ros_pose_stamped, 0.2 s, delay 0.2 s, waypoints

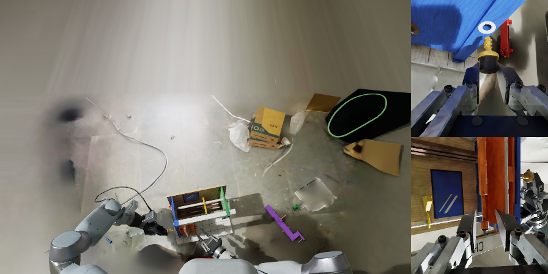R 319 68 189, 69 68 -25, -71 71 -1, 26. L 326 233 126, -21 -77 -61, -85 -17 51, 20. Camera 41 14 1564, 50 2 -87, 1 -100 -2
right_pose: {position: {x: 0.3193, y: 0.0683, z: 0.1891}, orientation: {x: -0.306, y: 0.730, z: 0.230, w: 0.567}}
right_gripper: {position: 0.0259}
left_pose: {position: {x: 0.3265, y: 0.2327, z: 0.1257}, orientation: {x: 0.754, y: -0.485, z: 0.136, w: 0.423}}
left_gripper: {position: 0.0203}

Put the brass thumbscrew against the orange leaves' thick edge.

right_pose: {position: {x: 0.3376, y: 0.0835, z: 0.1785}, orientation: {x: -0.305, y: 0.729, z: 0.224, w: 0.570}}
right_gripper: {position: 0.0253}
left_pose: {position: {x: 0.3267, y: 0.2323, z: 0.1260}, orientation: {x: 0.754, y: -0.484, z: 0.135, w: 0.423}}
left_gripper: {position: 0.0000}
